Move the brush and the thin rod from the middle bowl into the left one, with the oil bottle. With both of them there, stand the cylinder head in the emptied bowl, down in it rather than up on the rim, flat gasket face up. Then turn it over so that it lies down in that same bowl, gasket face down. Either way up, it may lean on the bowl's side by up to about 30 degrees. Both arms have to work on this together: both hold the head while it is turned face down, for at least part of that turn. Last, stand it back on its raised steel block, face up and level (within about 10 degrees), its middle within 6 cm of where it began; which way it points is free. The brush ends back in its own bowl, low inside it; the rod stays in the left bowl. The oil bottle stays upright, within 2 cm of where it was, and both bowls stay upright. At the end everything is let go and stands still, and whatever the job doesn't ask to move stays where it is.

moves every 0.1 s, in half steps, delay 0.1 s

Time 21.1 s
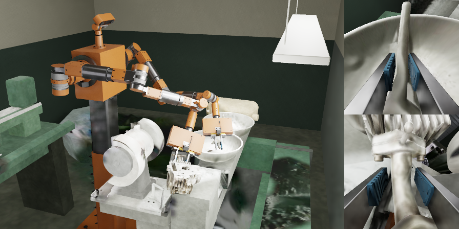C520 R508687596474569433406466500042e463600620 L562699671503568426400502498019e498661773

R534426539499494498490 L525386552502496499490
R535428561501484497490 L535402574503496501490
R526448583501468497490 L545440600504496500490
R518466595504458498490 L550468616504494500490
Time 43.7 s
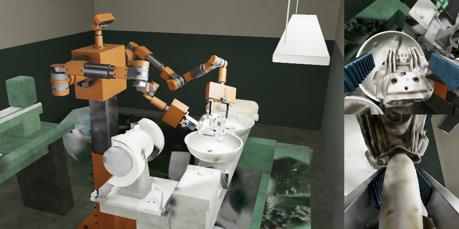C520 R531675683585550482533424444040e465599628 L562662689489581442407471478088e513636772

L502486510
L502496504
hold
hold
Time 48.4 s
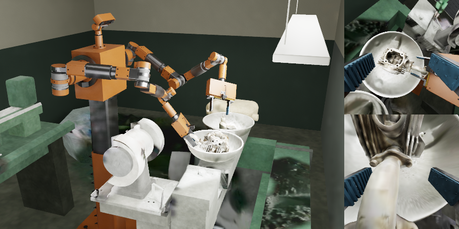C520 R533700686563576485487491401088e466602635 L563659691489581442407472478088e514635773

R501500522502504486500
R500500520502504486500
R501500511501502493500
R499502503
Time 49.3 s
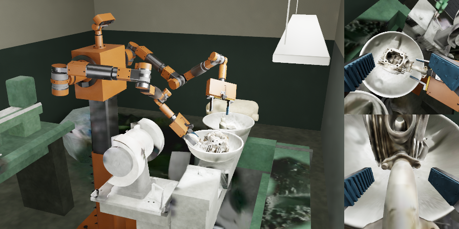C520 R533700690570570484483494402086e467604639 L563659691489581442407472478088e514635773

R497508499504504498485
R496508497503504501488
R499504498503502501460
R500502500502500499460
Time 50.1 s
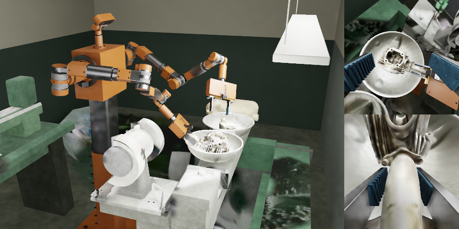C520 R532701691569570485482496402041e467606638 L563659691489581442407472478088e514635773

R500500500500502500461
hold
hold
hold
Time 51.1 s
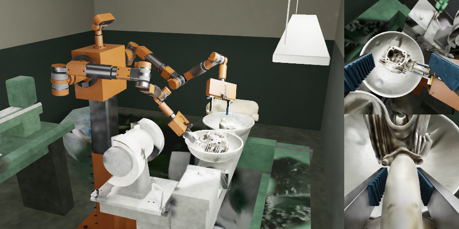C520 R531696690568571484482496402041e467601638 L563659691489581442407472478088e514635773

R499454487463470502490
R498462486458466500490
R499464487455464499490
R499466489454464497490
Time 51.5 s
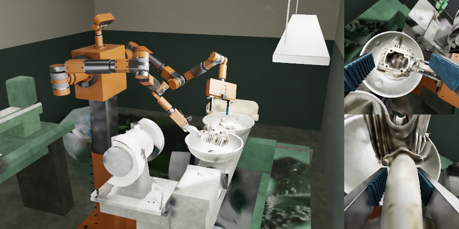C520 R531688687571568482503470405041e466590639 L563659691489581442407472478088e514635773

R502464490455464494490
R504464489456466492490
R505464491458466491490
R506468493463472491490
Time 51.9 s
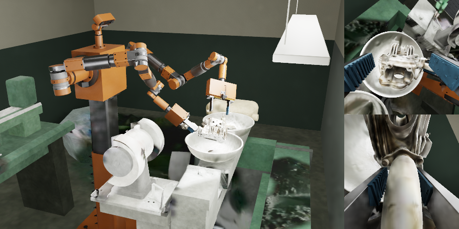C520 R530681685579559481526441424041e465582645 L563659691489581442407472478088e514635773

R505472496469476490490
R504480498479482492490e497494499
R504484498487488495490e499502489
R504492498
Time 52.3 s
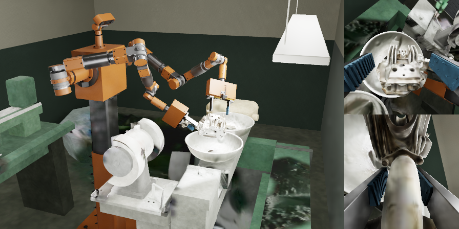C520 R531677684584551483534425444041e464578648 L563659691489581442407472478088e514635773

R502496499
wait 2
R503496501
R503496501
hold
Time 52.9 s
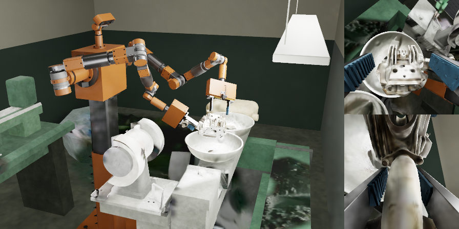C520 R531676684585550484535424445041e464578647 L563659691489581442407472478088e514635773

hold
hold
L498512492
L496524482501500497500
L491540471500500496500
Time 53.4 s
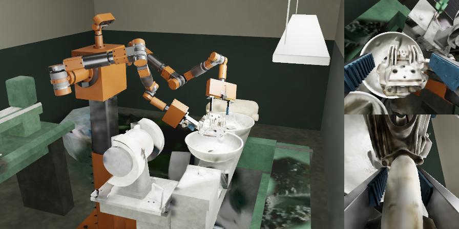C520 R531676684585550484534424445041e464578647 L563660690489581442407472478088e513636772

L487554462499500494500
L487554464502500495500
L487550468502500495500
L493534475
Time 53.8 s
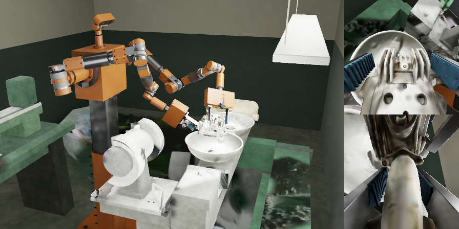C520 R531676684585550484534424445041e464578647 L561670683493581442406476477088e510641770

L494524483
L498510492500500500460
L499504498500500500460
L500500500500500500460
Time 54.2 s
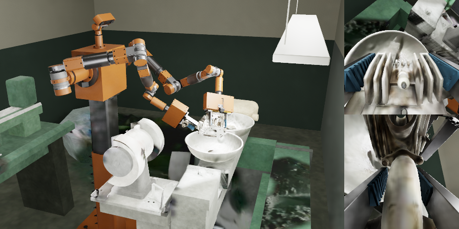C520 R531676684585550484534424445041e464578647 L560674680494581442405477477077e508643768

L500500500500500500460
L500500500500500500460
L500500500500500500460
hold
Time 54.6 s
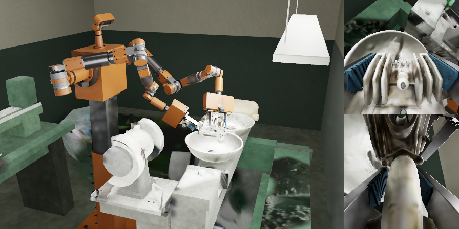C520 R531676684585550484534424445041e464578647 L560674680494581442405477477075e508643769

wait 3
R502498499493498499490 L501496502498500501490
R503494496488496499490 L504490503496498500490
R503488496477492498490 L504482505492496502490
R505484496468488497490 L504478509487494501490
R506482495462486498490e501502515 L506474513486494502490
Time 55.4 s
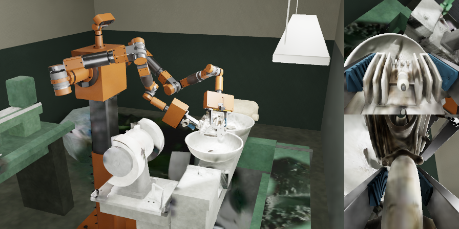C520 R532674683586547482534418453041e463577650 L561672680495578438406475476075e508645770

R507480497459484497490e501506511 L505474515484492503490
R505482497461486496490 L506474517485492501490
R505482497458484495490 L503476516486492502490
R504482500458484495490e501504511 L502478519486494502490
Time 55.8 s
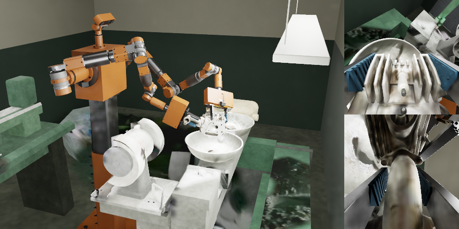C520 R533669683590538479534408481040e463576655 L562667684498571430408471473074e506651773

R504482498459484497490e502508499 L502478519485494501490
R504486498460484499490 L502480519485492501490
R506484499457482498490 L500480520485492501490
R505484502456480496490e502506499 L499480521483492501490
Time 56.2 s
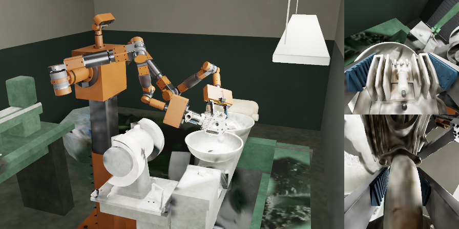C520 R535665683594528480531405509038e463576658 L563663688502563423410466471074e504657776

R503484501456482496490e505510487 L499482521483494501490
R502490499462484498490 L498486519485494501490
R504490503465484496490 L497486517487494500490
R503492501472488498490e505508487 L497490512491496500490
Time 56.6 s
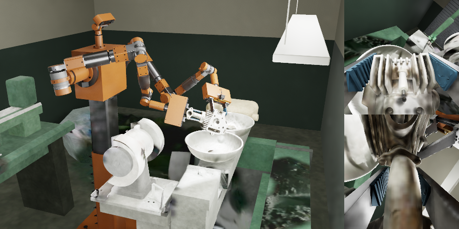C520 R536660683597519486523411538038e463576658 L563660693505555417413462469074e500663779

R500496500479492499490e508514470 L497492508493496499490
R499502498487496501540 L497494504
R499504498492498502540
R499504498495500503540 L499496498
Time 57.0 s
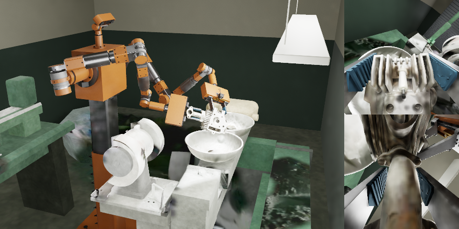C520 R537659683598516489520415548048e463577656 L562659694507552415413462470074e497666780

R497506499495500503530 L501496497
R497504499496500502518 L499496498
R498504501496500502505 L500496500
hold
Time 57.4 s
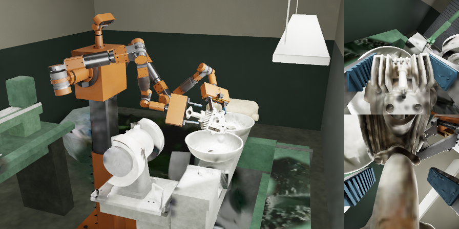C520 R537659683598516489520415549085e463577656 L562659694507552415413462470074e497666780

hold
hold
R483498501
R466494503
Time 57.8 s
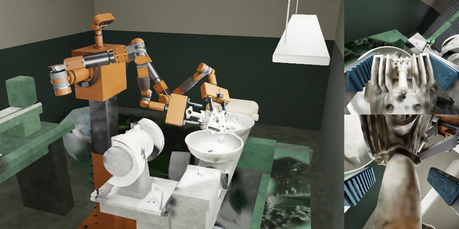C520 R537659683598516488520416550085e463577656 L562659694507551415413462470074e497666780

R440490508e502504486
R419486511e504510485
R418488508517500503500 L500500500500504500490
R421486511536498505500
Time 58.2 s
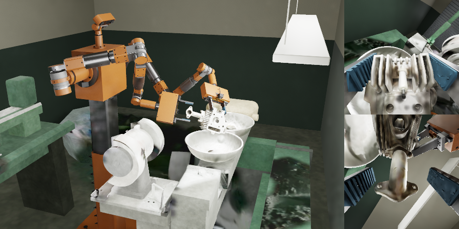C520 R523656684598516488520414548085e463577653 L562659694506551414413461470074e498666780

R439482507557498509500 L501498502500506500490
R456482505571500511500e501506398 L500498500500510500490
R474482497584504514500e495514372 L500496500502512499490
R487486495591506519500 L501496502500512500490
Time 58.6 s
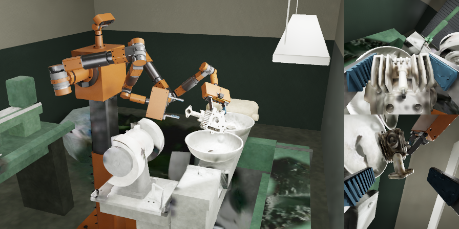C520 R511652686597525499525403506085e463577638 L562659694502552414411461475074e500664780

R496484491590510522500 L501496502499512498490
R498486490592514525500 L501498502499512498490
R501488488591516528500 L500498500500514500490
R504488489588518532500 L500496500500514500490
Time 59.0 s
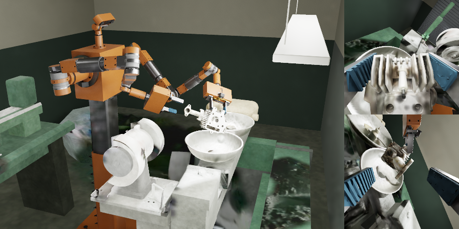C520 R510649686592537515539428442085e457583609 L562658694495551414409462483074e503661782

R506488490587520534500e444542391 L501496502500512500490
R509490491586522537500 L499496503500512500490
R514492491583522540500 L498496501500512500490
R515494491582524543500 L500496500500512500490
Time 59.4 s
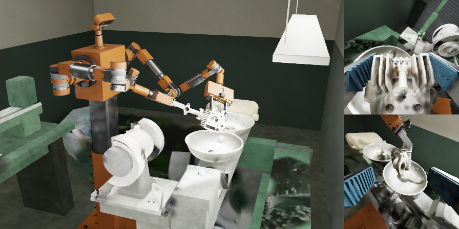C520 R510648686583546532540491409085e446593587 L561658694487551415408462491074e507656783

R518496491579526547500 L501496502499514498490
R518498496577526550500 L499496503499514498490
R521500497573526552500 L499496503500512500490
R522502499569524554500 L499496503500512500490
